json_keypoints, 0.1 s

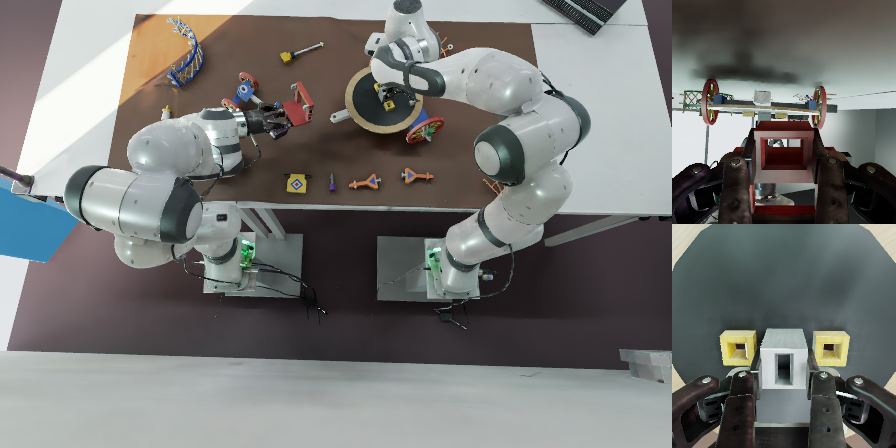R 518 -137 121, -1 1 -100, 91 41 0, 33. L 403 181 124, 41 -80 -44, 88 48 -4, 41. Camera -219 11 1142, 25 1 -97, 3 -100 0
{"right": {"points": [519.1, -137.4, 241.4, 493.8, -147.6, 121.5, 542.5, -125.6, 121.3]}, "left": {"points": [353.2, 276.5, 177.5, 429.3, 195.4, 123.1, 376.0, 166.4, 125.6]}}

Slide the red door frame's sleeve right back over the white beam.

{"right": {"points": [518.9, -137.5, 241.4, 508.8, -140.8, 121.4, 527.3, -132.5, 121.3]}, "left": {"points": [350.1, 249.5, 133.7, 408.2, 153.1, 90.7, 389.6, 143.9, 91.4]}}
